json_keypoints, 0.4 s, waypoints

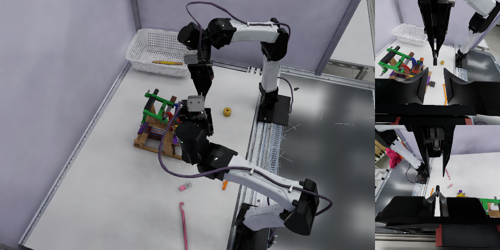R 256 21 357, -19 93 -31, 97 14 -19, 6. L 241 88 361, 15 -99 -6, -97 -16 17, 38. Camera 126 621 1074, 16 -55 -82, -96 -28 -1
{"right": {"points": [278.7, -90.5, 393.4, 243.1, 19.6, 359.3, 268.5, 23.2, 354.3]}, "left": {"points": [223.3, 207.0, 367.9, 213.0, 84.0, 366.1, 269.0, 93.0, 356.1]}}

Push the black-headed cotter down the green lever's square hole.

{"right": {"points": [275.4, -91.1, 401.8, 242.5, 20.0, 369.2, 262.0, 23.1, 365.9]}, "left": {"points": [223.4, 207.0, 367.8, 213.6, 84.1, 365.9, 268.6, 92.9, 356.0]}}
